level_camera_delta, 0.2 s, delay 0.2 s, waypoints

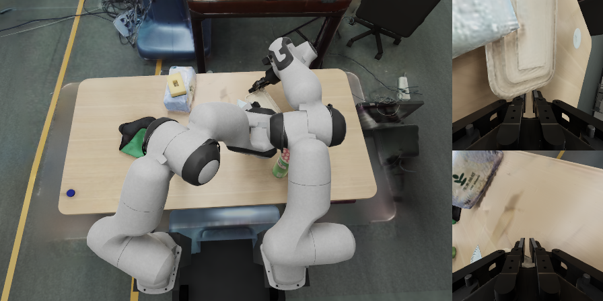R 138 1073 738, -66 74 -10, 59 60 54, 10. L 226 1074 556, 60 72 36, 64 -69 33, 10. Camera 1130, 1 93 37, 100 -1 0

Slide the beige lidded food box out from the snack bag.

R540511488470523497499 L477503517520524512499
